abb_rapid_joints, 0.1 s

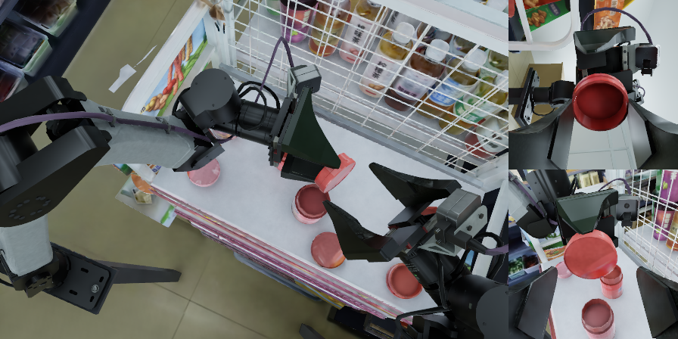R joints 12 72 15 69 -47 16, 276 -117 230, 50 85 14, 86 -49 -13, 86. L joints -33 119 57 71 55 -104, 293 -74 224, 2 -99 10, 11 10 99, 56. Camera 114 -30 732, 26 10 -96, 36 -93 0
T_ROB_R: MoveAbsJ [12.0,72.5,15.4,69.2,-46.7,16.2], vmax, fine, tool0;
T_ROB_R: g_MoveTo 86.2;
T_ROB_L: MoveAbsJ [-33.2,118.8,57.1,71.3,55.0,-104.1], vmax, fine, tool0;
T_ROB_L: g_MoveTo 56.2;

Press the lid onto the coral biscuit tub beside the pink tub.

T_ROB_R: MoveAbsJ [12.3,73.6,15.9,72.2,-47.7,16.5], vmax, fine, tool0;
T_ROB_R: g_MoveTo 86.7;
T_ROB_L: MoveAbsJ [-32.8,118.7,57.1,72.3,54.0,-104.2], vmax, fine, tool0;
T_ROB_L: g_MoveTo 15.5;
